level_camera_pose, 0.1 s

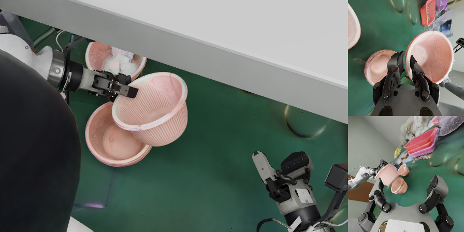R 185 691 178, -29 7 96, 71 69 16, 121. L -91 736 315, 82 57 -1, 52 -76 -38, 12. Camera 949, 0 94 33, 100 0 0
R546673294471507596571569516121 L477684329582557499552424462012

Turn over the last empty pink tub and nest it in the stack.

L470683328574567508561440448000
